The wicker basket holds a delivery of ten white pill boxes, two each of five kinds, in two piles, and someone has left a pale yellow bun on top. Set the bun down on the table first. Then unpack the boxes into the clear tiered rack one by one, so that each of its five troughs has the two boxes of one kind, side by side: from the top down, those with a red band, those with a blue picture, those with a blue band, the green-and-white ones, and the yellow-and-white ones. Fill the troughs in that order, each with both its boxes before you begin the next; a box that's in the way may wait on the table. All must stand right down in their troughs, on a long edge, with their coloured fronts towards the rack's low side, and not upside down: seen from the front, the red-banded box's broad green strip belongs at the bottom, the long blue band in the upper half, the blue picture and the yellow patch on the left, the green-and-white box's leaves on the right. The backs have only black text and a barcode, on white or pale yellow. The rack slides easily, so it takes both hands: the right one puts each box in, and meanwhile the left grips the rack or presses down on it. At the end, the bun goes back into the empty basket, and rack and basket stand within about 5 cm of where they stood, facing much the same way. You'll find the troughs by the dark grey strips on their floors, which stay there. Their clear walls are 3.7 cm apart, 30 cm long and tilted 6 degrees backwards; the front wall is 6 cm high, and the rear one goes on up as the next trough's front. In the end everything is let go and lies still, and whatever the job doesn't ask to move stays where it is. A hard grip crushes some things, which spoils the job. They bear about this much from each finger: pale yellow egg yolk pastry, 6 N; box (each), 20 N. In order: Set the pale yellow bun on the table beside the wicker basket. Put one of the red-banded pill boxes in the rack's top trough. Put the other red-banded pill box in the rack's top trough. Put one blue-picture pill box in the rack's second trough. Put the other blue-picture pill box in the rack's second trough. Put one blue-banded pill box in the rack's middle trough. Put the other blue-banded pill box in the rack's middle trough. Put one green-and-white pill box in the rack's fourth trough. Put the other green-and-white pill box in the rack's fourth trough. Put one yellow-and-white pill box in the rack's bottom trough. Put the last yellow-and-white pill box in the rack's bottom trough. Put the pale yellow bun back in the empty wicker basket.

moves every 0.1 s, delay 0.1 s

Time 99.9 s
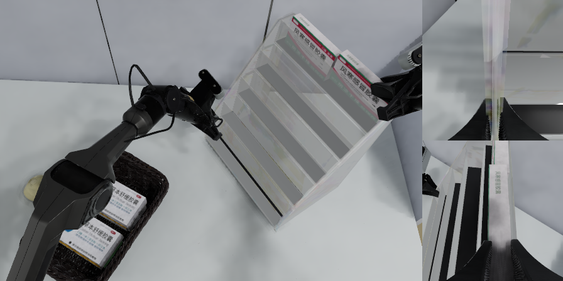C560 R584640357460566564583497555017 L514709379552580532556497417004

R500509499496501502509
R500508499497501501509
R500508499497501501506
R500507499497501501500
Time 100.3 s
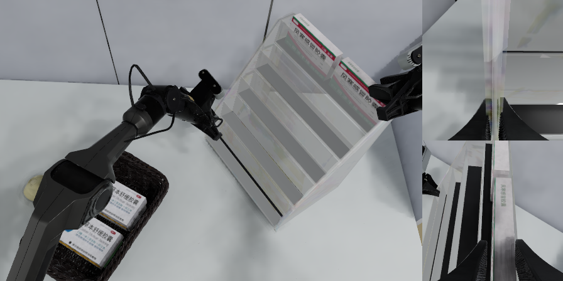C560 R584641357460566564583497555025 L514709379552580532556497417004

R500507499
R500506499
R500504499 L500500500500500500529
R500504499 L500500500500500500529
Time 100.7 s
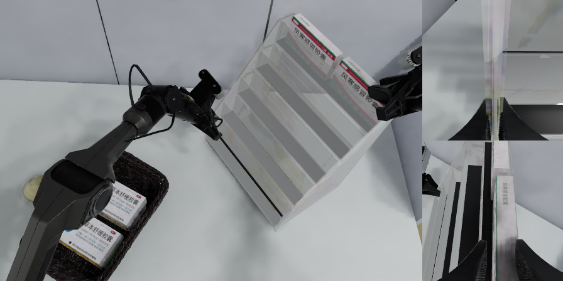C560 R584641357460566563584499554025 L514709378551580530555496416022

R500504499 L501499502501500499518
R500503499 L501497504
R500503499 L500497504
R500503499 L500497504
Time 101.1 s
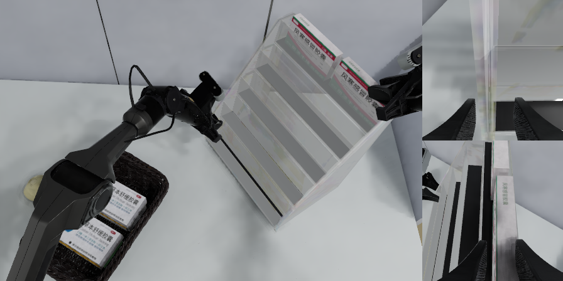C560 R584641357460566563584499554025 L514709378552580530554496416032

R500503499 L499497504
R501497499503500502500 L499497503
R501491498506500504500 L499498502
R500481495511499507500 L496495500
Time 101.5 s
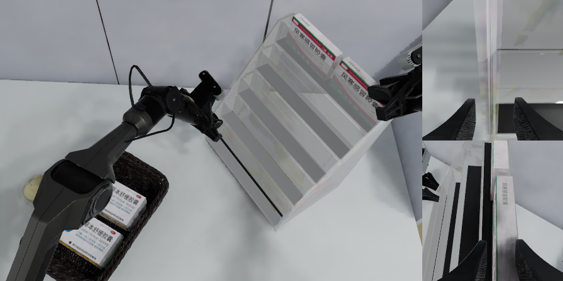C560 R583641357459565564584500554025 L514709379552579531555497416032

R499471493515499509500 L493492497
R490470486512499505500 L484485491
R479469480508499501500 L476480487
R468478480505500494518 L473480485499496500500
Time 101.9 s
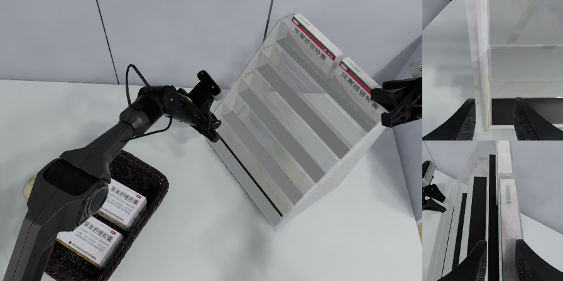C560 R582638352455558568584503554025 L512705375552580530554496416032

R461489482502501490518 L473483485499492500500
R465496488502502489510 L478488486498490500500
R467500492502503487500 L481492486498487500500
R467502495503503486500 L482494485497486501500
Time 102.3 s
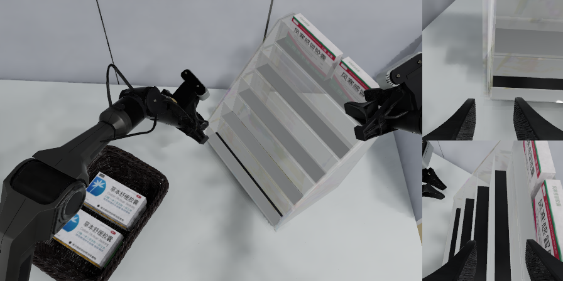C560 R569641346461566565583496555043 L504699370550580534562495422032

R464503496504503486500 L483495484497485501500
R477496499505503490500 L490497488498490501500
R480493500506503492500 L488496484498487500540
R479493500506503492500 L483494479497483500540
